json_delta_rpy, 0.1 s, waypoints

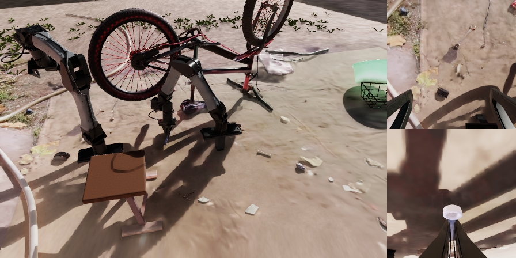R 160 -44 34, -36 13 -93, -42 -91 4, 7. L 269 480 435, 48 3 -88, 2 -100 -2, 98. Camera -1000 119 951, 77 -21 -60, -27 -96 0

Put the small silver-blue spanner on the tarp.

{"right": {"position": {"x": 4.8, "y": 10.6, "z": -10.8}, "rotation": {"roll": 0.8, "pitch": -1.1, "yaw": 4.6}, "grip": 0.00}, "left": {"position": {"x": 0.0, "y": 0.0, "z": 0.1}}}
